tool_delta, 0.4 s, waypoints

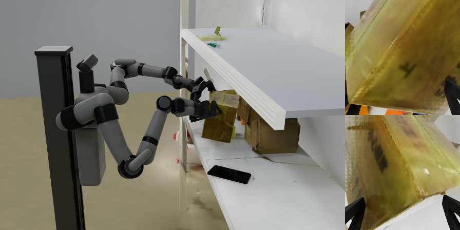R 170 608 1670, 68 43 59, 73 -44 -52, 90. L 187 609 1865, 75 48 -47, -67 54 -52, 90. Base. Camera 814, 0 34 94, 100 0 0

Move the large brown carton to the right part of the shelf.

R480522484502502498499 L534499519503501505499 B500500501
